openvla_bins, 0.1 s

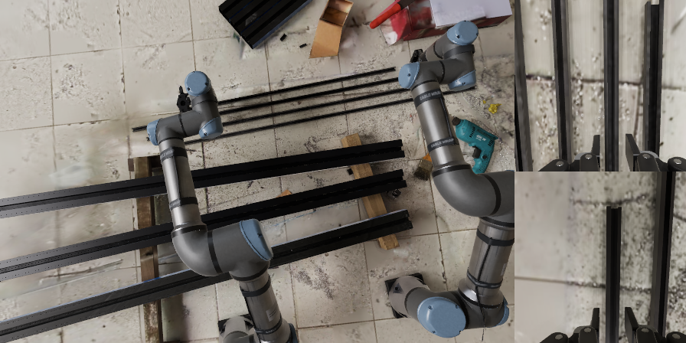R 623 -390 1210, 0 9 100, 20 98 -9, 27. L -178 -233 1194, 0 9 100, -19 -98 9, 27. Camera 1198, 0 -9 -100

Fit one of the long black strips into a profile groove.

128 128 129 128 128 128 76 128 128 129 128 128 128 77
